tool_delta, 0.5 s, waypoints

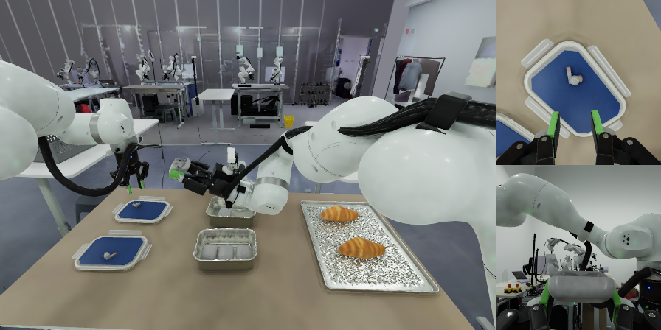R -204 279 546, -89 -44 -11, -12 0 99, 60. L -443 463 732, 0 100 -1, 68 1 74, 36. Camera 575, 0 44 90, 100 -1 0

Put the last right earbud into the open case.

R500500500500500500459 L512503546499500486501
